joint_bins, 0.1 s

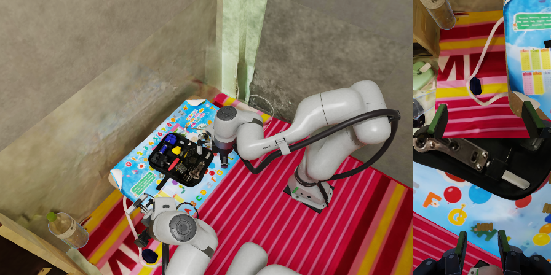R joints 22 -24 16 -141 7 118 -1, 326 -54 43, -1 0 -100, 59 -81 0, 44. L joints 6 -63 5 -160 2 127 11, 352 371 165, 51 3 -86, 0 -100 -3, 91. Camera -11 515 1231, 33 -44 -84, -80 -60 0

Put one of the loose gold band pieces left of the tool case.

128 128 128 126 128 129 128 125 128 128 128 128 128 128 128 255
